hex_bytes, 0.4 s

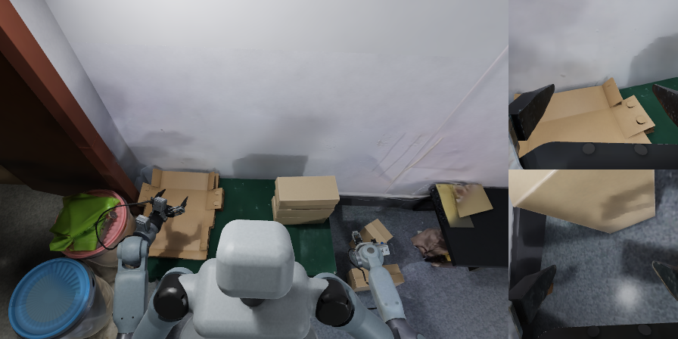R 527 1414 464, 15 88 46, 22 42 -88, 101. L -298 1090 570, 31 29 91, 95 -1 -32, 101. Camera 1606, 2 85 53, 100 -2 0

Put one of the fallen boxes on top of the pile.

9E7E0E7F734AADF7AB000800800800800800800000
